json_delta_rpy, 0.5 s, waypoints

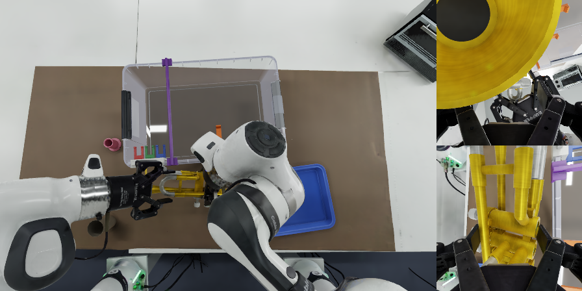R 425 41 267, -27 33 -90, 96 7 -26, 77. L 422 126 323, 7 -71 -70, 97 -11 20, 76. Camera 460 4 891, 13 -1 -99, 1 -100 1

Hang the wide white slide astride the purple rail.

{"right": {"position": {"x": 0.0, "y": 0.1, "z": 0.0}, "grip": 0.41}, "left": {"position": {"x": -1.7, "y": 0.7, "z": 0.2}, "rotation": {"roll": 0.0, "pitch": 0.1, "yaw": 0.1}, "grip": 0.40}}
